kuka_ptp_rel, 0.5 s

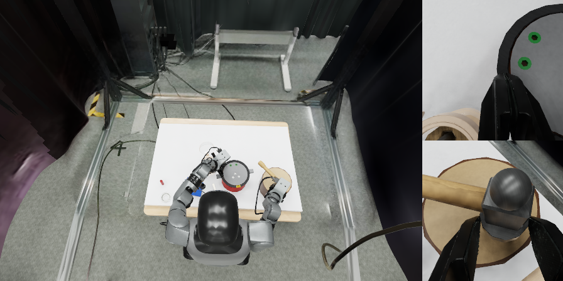R joints -2 1 -30 -41 27 76 -31, 246 -292 154, 65 -44 -62, -57 -82 -1, 41. L joints -52 11 -35 29 -12 45 -28, 376 -37 127, 41 -58 -70, -83 -56 -3, 0. Camera -124 22 1224, 50 1 -87, 2 -100 0

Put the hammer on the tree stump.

R: PTP_REL {A1 -11.01, A2 -0.07, A3 -1.32, A4 15.92, A5 -5.01, A6 -8.87, A7 -5.14}
R: GRIP(0.0)
L: PTP_REL {A1 -0.01, A2 -0.11, A3 0.00, A4 0.20, A5 0.06, A6 -0.22, A7 0.04}
